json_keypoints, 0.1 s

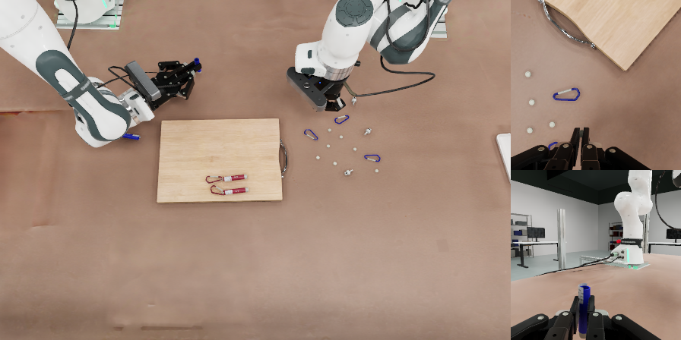R 256 -147 86, -63 77 1, 77 63 -1, 13. L 373 190 85, 4 -6 -100, -77 -64 1, 7. Camera 872 23 1030, -32 0 -95, -1 100 0
{"right": {"points": [331.6, -239.4, 85.6, 242.9, -156.9, 86.5, 268.2, -136.2, 86.2]}, "left": {"points": [368.0, 196.8, 204.9, 362.6, 181.0, 85.3, 383.5, 198.4, 85.2]}}

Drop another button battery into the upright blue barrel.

{"right": {"points": [331.6, -239.3, 85.5, 247.9, -152.7, 86.4, 263.3, -140.1, 86.2]}, "left": {"points": [353.9, 161.9, 225.0, 349.2, 151.5, 105.1, 364.6, 164.3, 105.1]}}
